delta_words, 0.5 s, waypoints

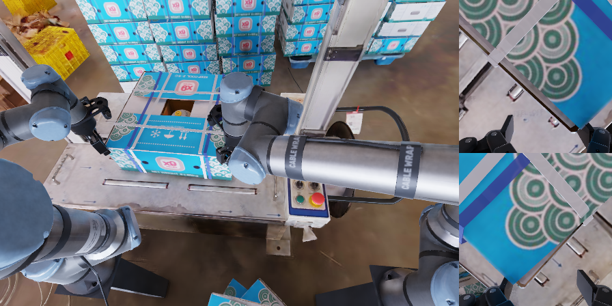R 4 644 435, 0 100 5, 78 -3 62, 81. L -476 648 493, 1 100 5, 62 3 -78, 78. Camera 789, -3 82 57, 100 3 0

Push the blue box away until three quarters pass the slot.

R right 5 up 4 away 15 tipaway 0 close 1 L left 3 up 6 away 13 tipaway 0 close 1
